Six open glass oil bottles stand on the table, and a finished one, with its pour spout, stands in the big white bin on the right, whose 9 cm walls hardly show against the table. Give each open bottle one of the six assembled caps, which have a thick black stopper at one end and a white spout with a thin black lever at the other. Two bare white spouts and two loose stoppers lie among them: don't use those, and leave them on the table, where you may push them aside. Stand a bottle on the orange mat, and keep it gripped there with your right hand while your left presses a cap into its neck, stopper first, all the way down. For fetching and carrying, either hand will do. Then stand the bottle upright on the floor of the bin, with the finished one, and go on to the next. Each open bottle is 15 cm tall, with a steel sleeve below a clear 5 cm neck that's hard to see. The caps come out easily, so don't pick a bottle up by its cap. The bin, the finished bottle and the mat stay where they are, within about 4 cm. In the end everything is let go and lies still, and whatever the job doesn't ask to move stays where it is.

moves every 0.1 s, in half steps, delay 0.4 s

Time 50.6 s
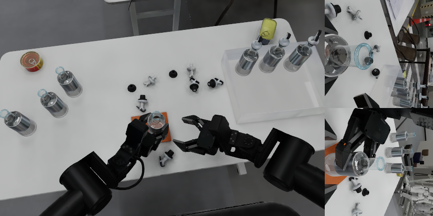C568 R513690305416542535538500592068e623643231 L499699315548541577585501447058e418649210

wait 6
L500502498498500500514
L500502500498500500510
L500502500500500500509
hold
hold
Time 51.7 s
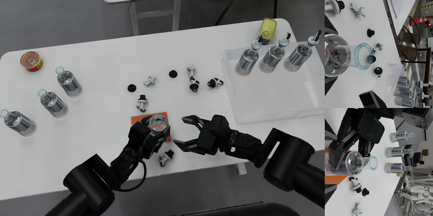C568 R513690305416542535538500592068e623643231 L499700315549541577585500447058e419650209

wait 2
L493494491
L489490482
L475480468
L464474458
L449468465495496503500
